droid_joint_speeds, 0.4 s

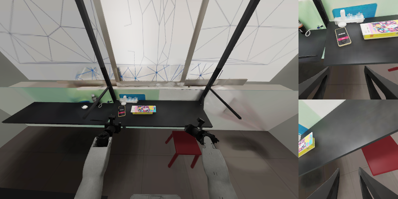R joints 11 -3 -6 121 -57 -53 -37, 527 -245 142, 76 10 -64, -27 -85 -46, 37. L joints -11 13 9 -115 5 44 6, 561 345 141, 87 5 -49, -1 -99 -12, 70. Torso joints -310. Base. Camera 154 60 746, 77 1 -64, 1 -100 0

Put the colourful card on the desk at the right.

[0.00, 0.00, 0.00, 0.00, 0.00, 0.00, 0.00, 0.59, 0.00, 0.00, 0.00, 0.00, 0.00, 0.00, 0.00, 0.22, 0.000, 0.049, -0.005, 0.000]
